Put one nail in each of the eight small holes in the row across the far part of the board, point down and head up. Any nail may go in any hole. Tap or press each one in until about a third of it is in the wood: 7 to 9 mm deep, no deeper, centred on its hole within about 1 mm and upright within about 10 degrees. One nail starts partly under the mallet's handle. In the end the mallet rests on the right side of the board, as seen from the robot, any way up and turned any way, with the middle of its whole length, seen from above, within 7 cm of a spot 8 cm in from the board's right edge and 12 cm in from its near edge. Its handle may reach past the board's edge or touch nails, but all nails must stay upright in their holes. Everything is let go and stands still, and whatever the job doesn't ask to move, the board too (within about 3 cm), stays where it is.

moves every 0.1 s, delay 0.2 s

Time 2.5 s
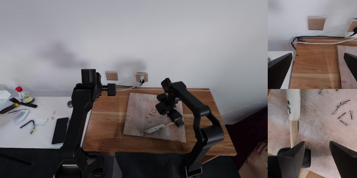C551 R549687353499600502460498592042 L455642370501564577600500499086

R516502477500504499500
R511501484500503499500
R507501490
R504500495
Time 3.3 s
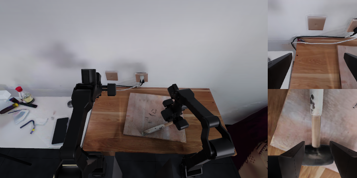C551 R556687342500600502465498594042 L455642370501564577600500499086

R500508501
R499515501
R499524500
R499528501
R500526501
R500521501
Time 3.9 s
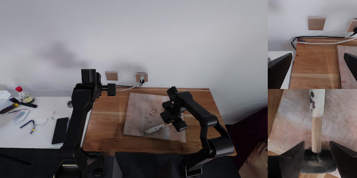C551 R556694342500600502465498594042 L455642370501564577600500499086

R499514501500499499500
R499509500
R500504500500500500460
R500501500500500500460
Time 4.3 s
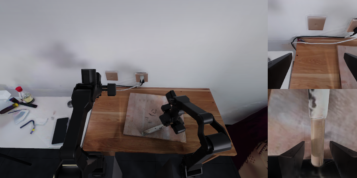C551 R556701343501600502464498593042 L455642370501564577600500499086

R500500500500500500475
R499500501501499500485
R500500500500500500485
R499500500500500500485
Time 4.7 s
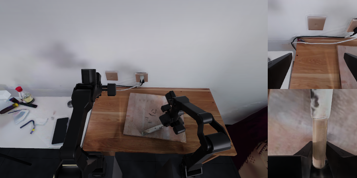C551 R557702342502600502464499593016 L455642370501564577600500499086

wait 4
R500492500
R500485499
R500479500500505501490
R500478499500511501490
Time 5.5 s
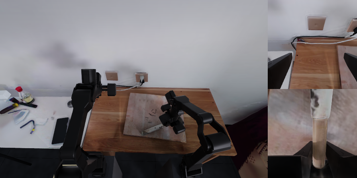C551 R556700343502600502464498593016 L455642370501564577600500499086

R501483499501525501490
R502489498501536501490
R502494497500544501490
R502494497501548501490
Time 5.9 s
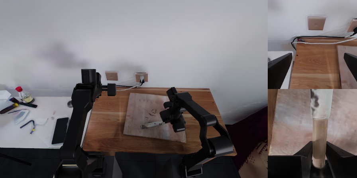C551 R556693342502600502486499599016 L455642370501564577600500499086

R502496497501549501490
R502497497501549502490
R502498497500548502490
R501498496500548502490
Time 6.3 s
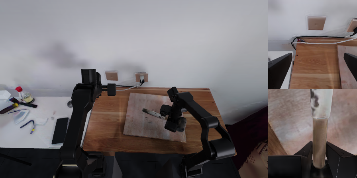C551 R556692342503600501550498586016 L455642370501564577600500499086

R502499497500549502490
R502500497501549502490
R502501496500548501490
R502501497500548501490
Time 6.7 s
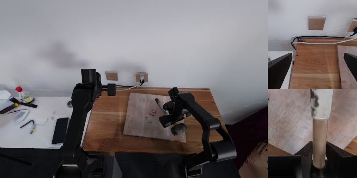C551 R558691342503600499593497536016 L455642370501564577600500499086

R502502497500549502490
R502503497501549502490
R502504496501548502490
R502504497501548502490
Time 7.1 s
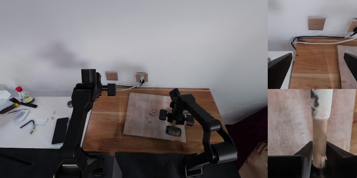C551 R559692341502600497595497469016 L455642370501564577600500499086

R501506497500545502490
R501507497500541501490
R501511498500528501490
R501514499500517501490
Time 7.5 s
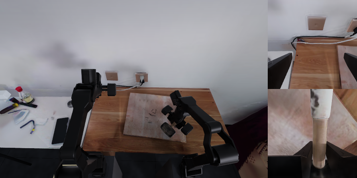C551 R561694339500600497557497418016 L455642370501564577600500499086

R501514500500506500490
R500513500
R500509500
R500506500
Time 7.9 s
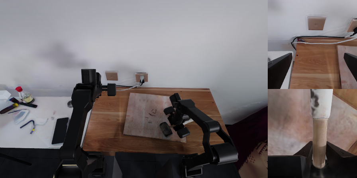C551 R561699338500600497538497408016 L455642370501564577600500499086

R500502500
hold
R500499500501500500521
R500499500501500500521
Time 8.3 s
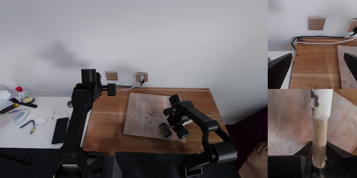C551 R561702338500600497539497408016 L455642370501564577600500499086

R500500500500500500520
hold
hold
hold
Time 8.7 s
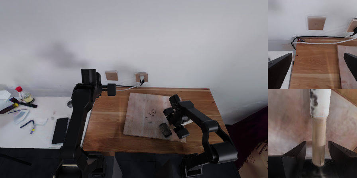C551 R561701338500600497539498408036 L455642370501564577600500499086

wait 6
R500492500
R500484500
R499475502
R499470503500499500500
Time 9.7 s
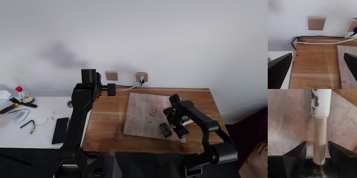C551 R561700338500600497539498408035 L455642370501564577600500499086

R492475510498490501496
R486482517495482501500
R478494529492471503490
R472501536490465504500
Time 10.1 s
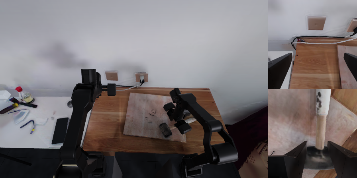C551 R559690341500600495546496411031 L455642370501564577600500499086

R468507540490462506489
R468509540490463507500
R471512537491466508490
R473514534491468508500
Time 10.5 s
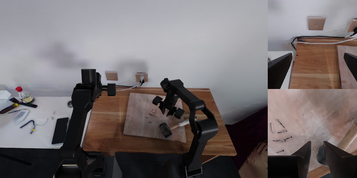C551 R548691357497598482582492443016 L455642370501564577600500499086

R480514525494477506495
R486513517496485504500
R493510509498494502500
R498507503499498501505
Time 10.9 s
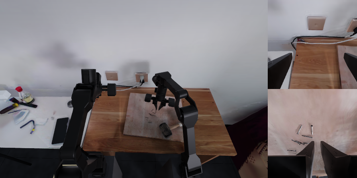C551 R538697369496595470598497479007 L455642370501564577600500499086

R500503500
hold
hold
hold
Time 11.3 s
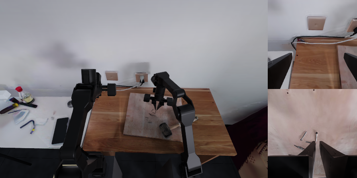C551 R537699371496595468598498482007 L455642370501564577600500499086

hold
R500502500
R500504499
R500506499500499500500
R500505500
R499504500
R500504500
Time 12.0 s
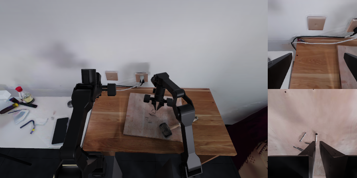C551 R537701371496595468598498482007 L455642370501564577600500499086

R500505500
R500504500500499500500
R500505499
R500505499
